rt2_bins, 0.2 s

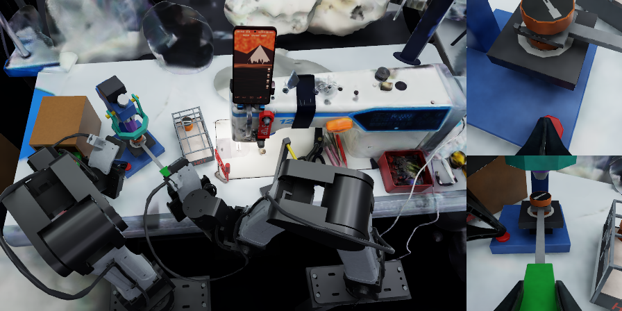R 248 177 80, 78 56 -27, 59 -81 1, 22. L 310 303 37, 66 -40 -64, -52 -86 0, 0. Camera -105 65 826, 47 -4 -88, -8 -100 0

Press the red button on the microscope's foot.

0 128 128 128 128 128 128 255 128 128 128 128 128 128 255
